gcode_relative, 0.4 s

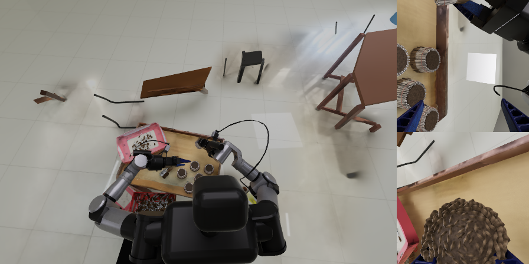R 491 -6 149, 57 37 -73, -31 -73 -61, 49. L 343 90 208, 14 -89 -43, -6 -44 90, 87. Camera 27 40 1240, 45 -3 -89, -5 -100 1

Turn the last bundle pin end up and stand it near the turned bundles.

T1 G91 G1 X-35.4 Y1.8 Z26.0 A12.6 B7.6 C-7.8 S38.4
T2 G91 G1 X6.0 Y-4.5 Z9.5 A-11.2 B-2.8 C1.8 S87.6
